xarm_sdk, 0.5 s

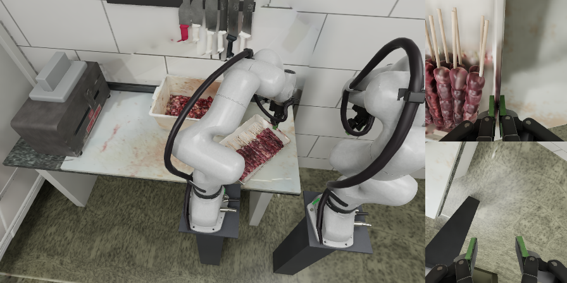R 336 -368 287, -1 0 -100, 49 -87 0, 56. L 517 -71 48, -25 1 -97, 79 -57 -21, 8. Camera -441 196 1189, 58 6 -81, 11 -99 1
right.set_servo_cartesian([336.5, -368.2, 286.8, -179.8, 0.8, 29.1])
right.set_gripper_position(525)
left.set_servo_cartesian([516.9, -71.3, 47.8, -167.5, 7.8, 55.8])
left.set_gripper_position(75)

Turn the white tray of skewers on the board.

right.set_servo_cartesian([336.5, -368.1, 286.8, -179.8, 0.8, 29.2])
right.set_gripper_position(528)
left.set_gripper_position(230)
